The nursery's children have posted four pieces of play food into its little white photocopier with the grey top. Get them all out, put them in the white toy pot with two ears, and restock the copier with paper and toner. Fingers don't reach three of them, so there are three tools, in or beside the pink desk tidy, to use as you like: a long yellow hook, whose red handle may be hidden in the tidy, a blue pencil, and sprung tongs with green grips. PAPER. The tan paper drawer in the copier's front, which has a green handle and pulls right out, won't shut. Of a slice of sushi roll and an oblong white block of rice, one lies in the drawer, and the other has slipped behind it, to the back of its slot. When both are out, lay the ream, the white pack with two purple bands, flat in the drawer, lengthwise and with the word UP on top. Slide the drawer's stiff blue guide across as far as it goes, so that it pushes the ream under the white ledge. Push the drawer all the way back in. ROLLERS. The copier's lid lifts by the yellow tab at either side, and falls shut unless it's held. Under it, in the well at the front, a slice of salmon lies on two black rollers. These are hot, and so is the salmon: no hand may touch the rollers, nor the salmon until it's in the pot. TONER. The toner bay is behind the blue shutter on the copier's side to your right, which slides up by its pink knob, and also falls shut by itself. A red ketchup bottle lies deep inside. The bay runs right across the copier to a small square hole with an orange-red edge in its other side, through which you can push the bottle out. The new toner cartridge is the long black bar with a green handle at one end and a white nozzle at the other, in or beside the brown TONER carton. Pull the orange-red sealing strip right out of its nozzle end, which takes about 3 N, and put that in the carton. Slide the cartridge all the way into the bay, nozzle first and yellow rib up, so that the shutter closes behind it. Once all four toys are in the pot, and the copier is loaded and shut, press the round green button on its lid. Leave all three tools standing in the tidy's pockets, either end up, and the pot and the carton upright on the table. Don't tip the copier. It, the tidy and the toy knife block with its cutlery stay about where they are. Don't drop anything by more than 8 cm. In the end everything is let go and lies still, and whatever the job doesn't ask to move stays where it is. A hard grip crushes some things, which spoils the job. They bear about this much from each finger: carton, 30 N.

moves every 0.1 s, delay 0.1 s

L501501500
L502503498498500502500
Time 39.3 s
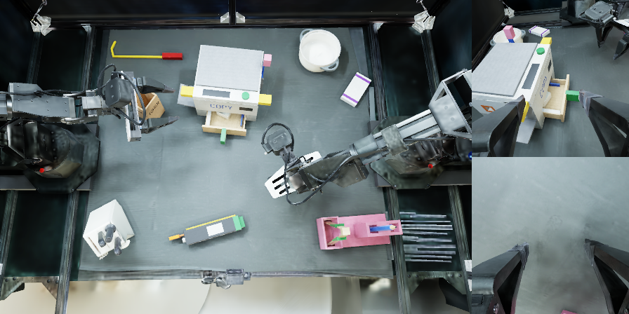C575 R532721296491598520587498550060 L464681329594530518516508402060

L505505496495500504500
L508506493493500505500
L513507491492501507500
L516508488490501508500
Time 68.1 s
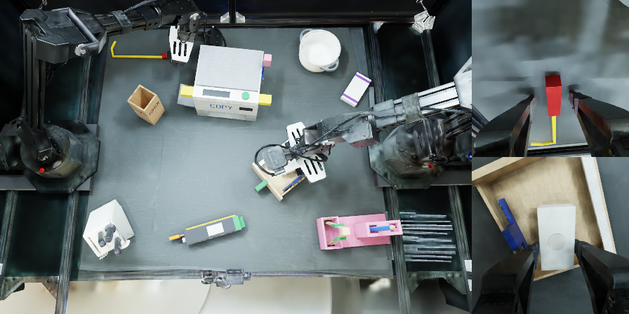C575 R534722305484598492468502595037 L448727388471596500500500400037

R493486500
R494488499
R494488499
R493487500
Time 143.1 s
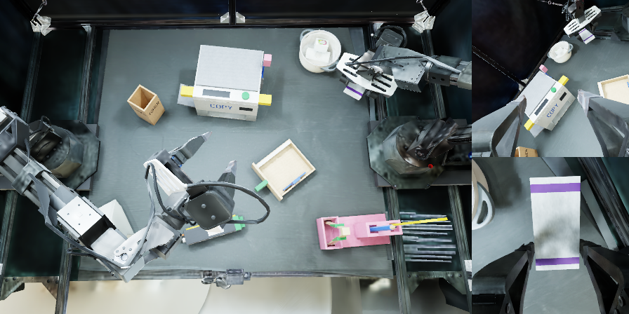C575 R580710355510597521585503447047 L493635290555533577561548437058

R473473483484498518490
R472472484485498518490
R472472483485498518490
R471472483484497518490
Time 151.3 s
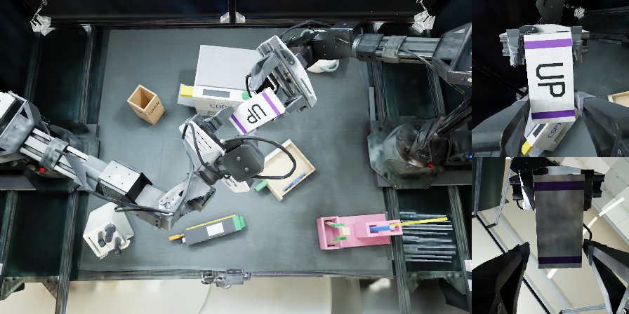C575 R508635306447464424560547435058 L504643307555532577561548437047

R501502499
R501502500
R501502500
R507506509500500499493
R514511519501500499493
R518514527500501499488
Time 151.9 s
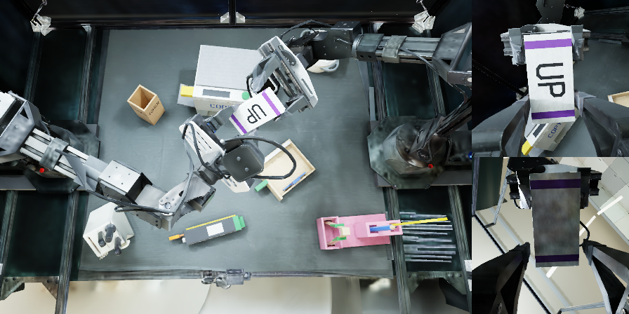C575 R510636307448464423561547437055 L504643307555532577561548437047

R519516532499501499492
R519517531499501499488
R518518530499501498492
R519517530499500499488
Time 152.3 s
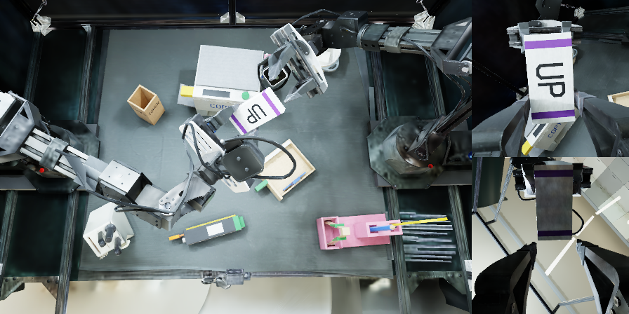C575 R516639317448464423561548437041 L504643307555532577561548437047

R519517530499500499491
R512513520499500499495
R505507512
R501504504 L502511491492499503490
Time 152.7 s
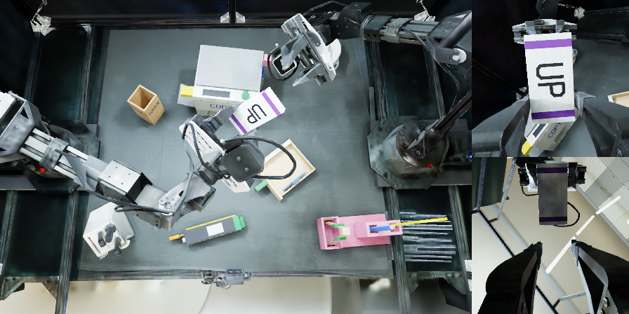C575 R521643325447464423561547436030 L504643307555532577561548437047

R500503502 L504523479485498505490
R499503502 L506528473480497507490
R499503503 L506529469478497507490
R499503502 L508532472479498506490
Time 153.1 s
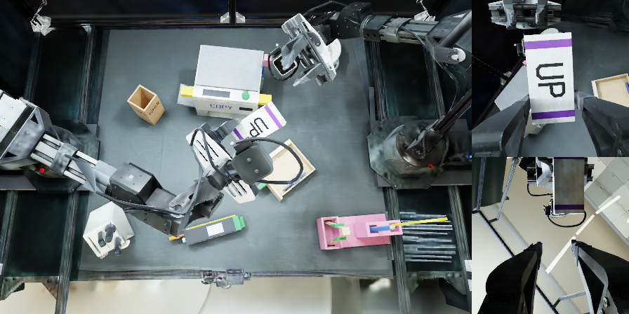C575 R522644325448464423561547436030 L505652301550548572560540431047

R499501502 L509534475479498506490
L508523485486498504490
L510523492487497503490
L513528496486497502490
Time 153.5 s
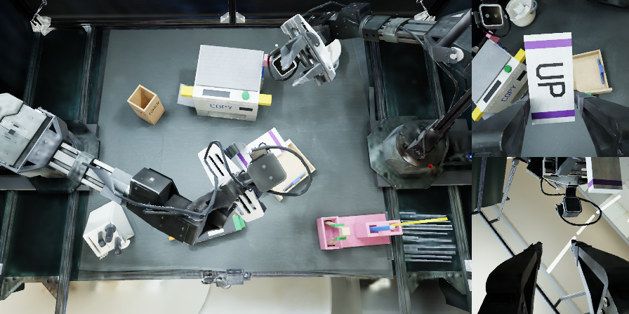C575 R521644325448464423561547436030 L507663293545565561558530424047

L512526498487497502490
L514528501489497502490
L515531502489497502490
L517534504488498502490
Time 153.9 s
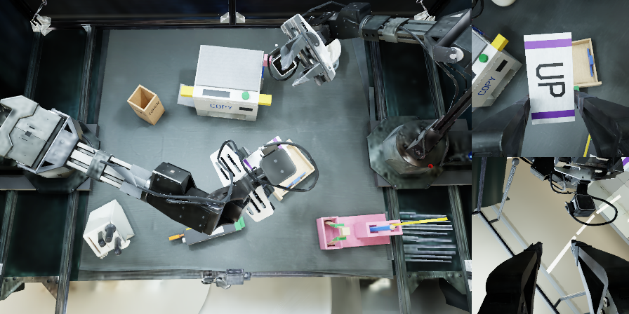C575 R521644325448464423561547436030 L511674292541575552559523422047

L518534505488497501490
L517534506489497501490
L517535506489497502490
L513524504492498501490
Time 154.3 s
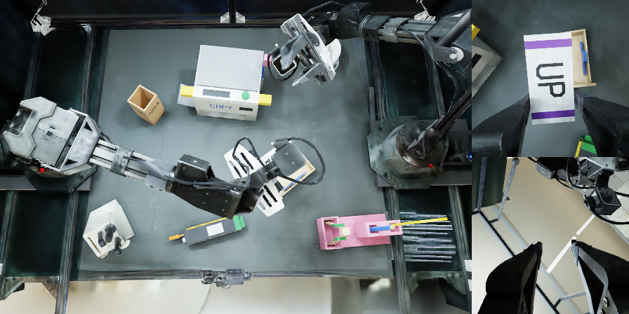C575 R521644325447464423561547436030 L516688293537582543560515421047

L514523504492498501490
L516526504491499501490
L517530504490499501490
L514521505492498500490
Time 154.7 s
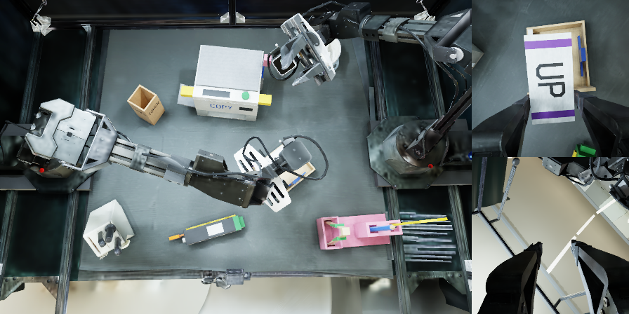C575 R521644325447464423561547436030 L519700294533587536560510421047

L513517505493498500490
L513514503494499500490
L512513501494499500490
L511509503495499499490
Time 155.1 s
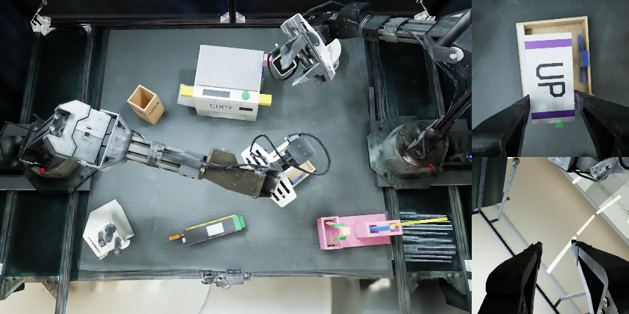C575 R521644325447464423561547436030 L522709295530590530561506421047

L509505503496499499490
L508504503496499499490
L508502501496499499490
L508499502497499498490
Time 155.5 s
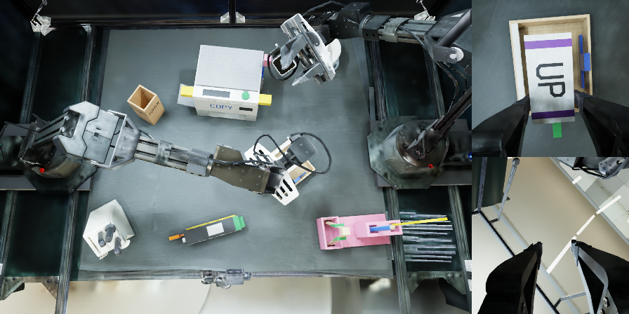C575 R521644325447464423561547436030 L524713296529592527562504422047

L508497502497499498490
L507498501497500498490
L507498503497499498490
L507499502497499498490
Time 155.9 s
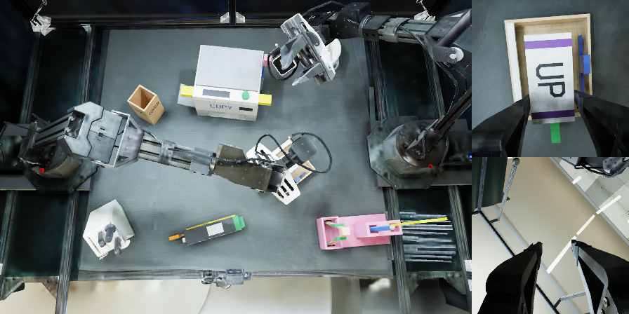C575 R521644325447464423561547436030 L525715296529592525562502422047

L506496502
L506494501
L506492501
L505492502
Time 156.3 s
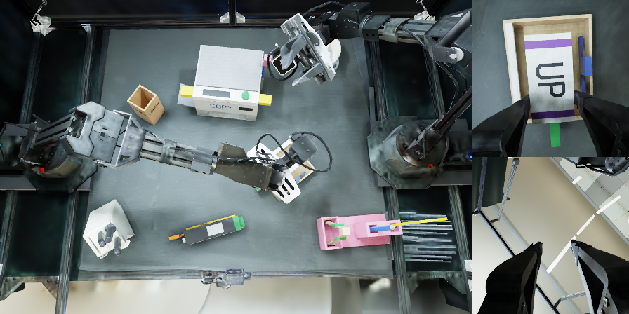C575 R521644325447464423561547436030 L525716296529593525562501422047

L505493502
L505492502
L504493502
L503495502
L501496500
